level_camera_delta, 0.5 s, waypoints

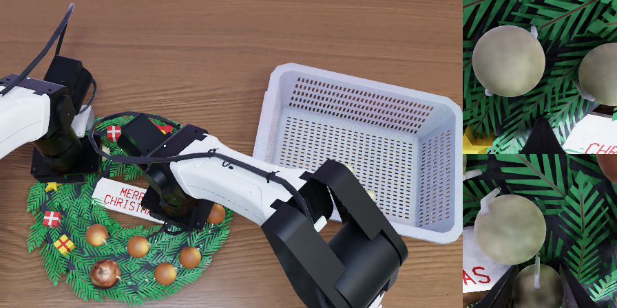R 1 802 238, 0 100 -1, 92 -1 -38, 27. L -166 803 302, 10 99 -4, 99 -10 6, 0. Camera 833, 10 91 41, 99 -11 0

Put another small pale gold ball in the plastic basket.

R521399506503493499496 L498513498501500501500
